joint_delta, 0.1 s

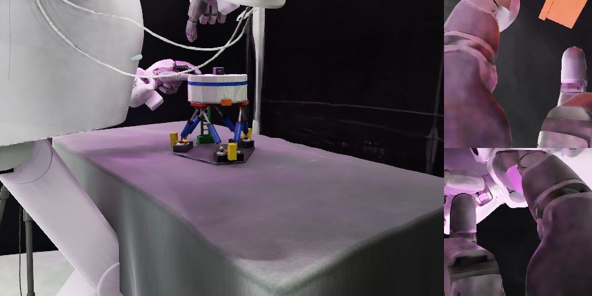R joints 83 -55 23 123 -92 33 1, 342 -10 325, -5 31 -95, -71 -68 -18, 24, tips -49 -80 195, -46 -111 194, -27 -78 95, -8 -80 90, 11 -87 79. L joints -4 -20 75 115 -125 -31 -17, 461 155 215, 80 -56 -22, 60 78 19, 43, tips -54 69 195, -53 122 195, -30 81 94, -8 84 90, 10 90 79. Camera -225 -891 267, 58 78 -22, 80 -60 0

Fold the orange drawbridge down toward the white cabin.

R500500500500500500500503t500500500i500501500 L517507492468507491522503t500500500i500499500m500500500
